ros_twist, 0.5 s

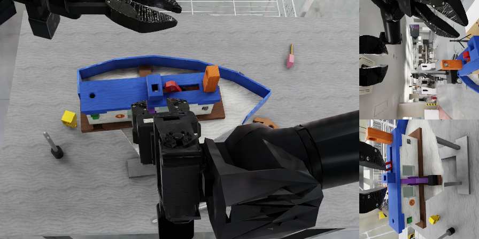R 435 -25 290, 70 6 -71, -8 100 0, 33. L 499 -41 443, -28 -95 -12, 96 -29 0, 18. Camera 153 3 867, 40 -10 -91, -6 -99 8

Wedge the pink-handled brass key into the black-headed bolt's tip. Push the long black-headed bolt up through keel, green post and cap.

right_twist: {linear: {x: 0.034, y: -0.066, z: 0.088}, angular: {x: 0.00, y: 0.01, z: -0.01}}
right_gripper: {position: 0.030}
left_twist: {linear: {x: -0.023, y: 0.018, z: -0.030}, angular: {x: 0.15, y: 0.46, z: 0.27}}
left_gripper: {position: 0.042}
